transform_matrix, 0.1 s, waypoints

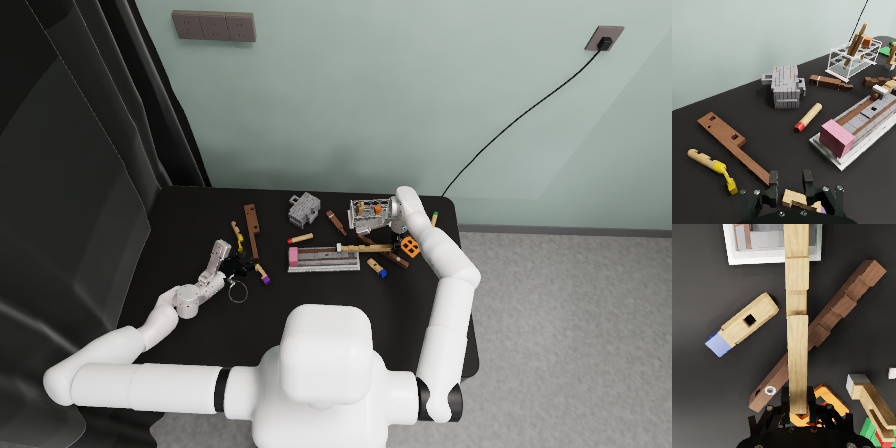R 565 -231 62, 0 -2 -100, 100 8 0, 16. L 453 272 141, 78 -46 -42, -50 -86 0, 26. Camera -137 -11 1309, 53 0 -85, 3 -100 3
right matrix: -0.082 0.997 -0.003 0.565 0.997 0.082 -0.017 -0.231 -0.016 -0.004 -1.000 0.062; gripper: 0.016
left matrix: 0.361 -0.505 0.784 0.453 -0.216 -0.863 -0.456 0.272 0.907 -0.005 -0.421 0.141; gripper: 0.026

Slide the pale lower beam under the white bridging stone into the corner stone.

right matrix: -0.087 0.996 -0.008 0.564 0.996 0.087 -0.002 -0.216 -0.001 -0.008 -1.000 0.063; gripper: 0.015
left matrix: 0.360 -0.505 0.784 0.454 -0.216 -0.863 -0.457 0.272 0.908 -0.005 -0.420 0.141; gripper: 0.027
